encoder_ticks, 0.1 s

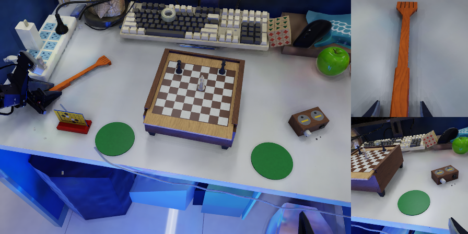R joints 14 1 1 -7 0 9, 238 -245 151, 96 23 -15, 21 -96 -17, 88. L joints 18 132 81 6 47 38, 538 360 11, 68 -53 -50, -61 -79 0, 34. Camera 75 -28 605, 57 8 -82, 13 -99 0
2209,2061,2062,1972,2049,2152,88,2258,3555,2964,2119,2577,2485,34

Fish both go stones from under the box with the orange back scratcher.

2209,2061,2062,1972,2049,2152,88,2256,3556,2965,2124,2574,2484,35
